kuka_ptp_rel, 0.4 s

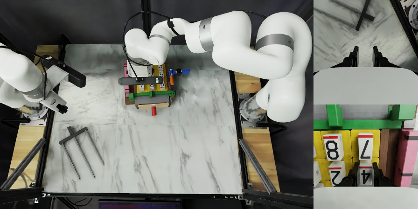R joints -13 24 -76 2 54 250, 124 14 116, 0 1 -100, -8 100 1, 22. L joints -14 -49 -30 -1 80 -70, -69 304 244, 0 0 -100, 56 83 0, 26. Camera -317 -66 991, 33 1 -94, 1 -100 0

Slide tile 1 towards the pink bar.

R: PTP_REL {A1 -1.42, A2 -2.65, A3 0.21, A4 -0.08, A5 2.41, A6 -1.87}
R: GRIP(30.0)
L: GRIP(27.5)
